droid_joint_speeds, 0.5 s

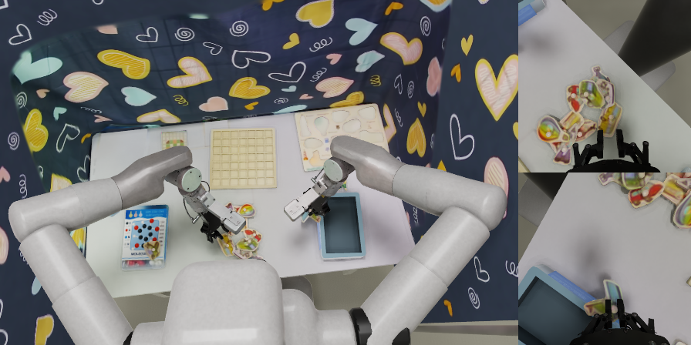R joints 103 47 -134 -98 26 -2 52, 335 -203 64, -18 25 -95, 83 55 -1, 9. L joints -100 33 123 -98 -39 7 -61, 289 61 97, -37 -27 -89, -74 67 10, 19. Camera 27 -40 1206, 36 -2 -93, -9 -100 -2

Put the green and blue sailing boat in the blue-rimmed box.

[-0.20, 0.17, 0.17, 0.38, -0.32, -0.63, 0.21, 1.00, 0.10, -0.08, -0.11, 0.04, -0.27, 0.34, 0.19, 0.74]
